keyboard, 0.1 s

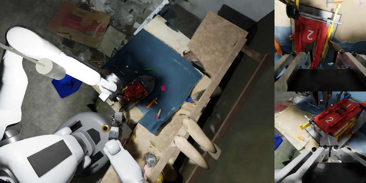R -103 989 22, 10 61 79, 99 -1 -12, 0. L -103 979 126, 11 99 0, -74 8 67, 32. Camera 1087, 0 99 13, 100 0 0

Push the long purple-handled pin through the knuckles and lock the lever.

R> a3 f12 w7 k1 e1 L> a4 f2 w9 k1 q3 x1
